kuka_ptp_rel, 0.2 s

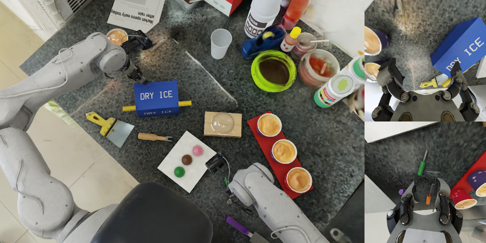R joints 14 -48 -17 -115 -6 0 74, 347 -124 86, 5 5 -100, 96 -27 4, 46. L joints 10 -21 -16 -91 5 6 -69, 484 394 127, 30 -7 -95, -22 -97 0, 120. Camera 182 -13 1174, 22 15 -97, 56 -83 0

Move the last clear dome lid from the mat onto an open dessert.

R: PTP_REL {A1 0.91, A2 1.54, A3 -1.49, A4 -2.59, A5 -0.67, A6 -0.60, A7 0.82}
R: GRIP(45.3)
L: PTP_REL {A1 -0.12, A2 -1.42, A3 -0.03, A4 -0.89, A5 0.52, A6 0.95, A7 -0.38}
L: GRIP(120.4)
